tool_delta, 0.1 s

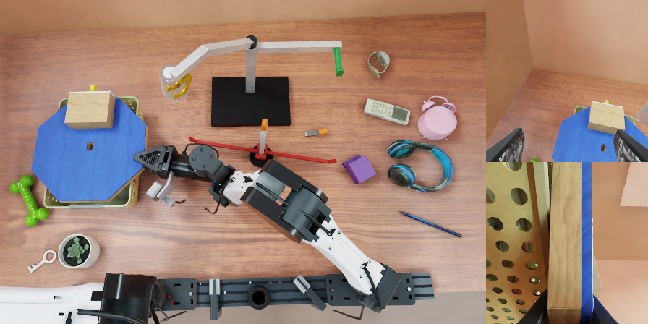R -262 803 277, -98 0 18, 0 -100 0, 22. L -459 467 131, -21 28 94, 97 -2 23, 59. Camera 895, -1 95 32, 100 1 0

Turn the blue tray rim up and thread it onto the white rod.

R500505499500500500478 L500500500500500500501
